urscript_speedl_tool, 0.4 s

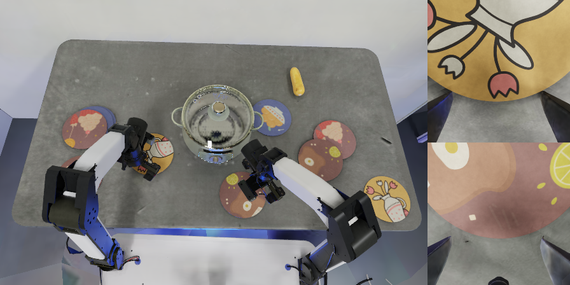R 195 916 245, 11 99 5, -52 2 85, 88. L -229 932 288, -5 99 -9, 86 0 -51, 88. Camera 944, 3 92 39, 100 -3 0

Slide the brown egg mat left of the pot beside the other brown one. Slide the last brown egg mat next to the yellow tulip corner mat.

speedl(in_tool([-0.008, 0.000, -0.032, 0.00, 0.00, 0.00]), a=5) # right
rq_move(0) # right
speedl(in_tool([0.000, 0.000, 0.000, 0.00, 0.00, 0.00]), a=5) # left
rq_move(0) # left
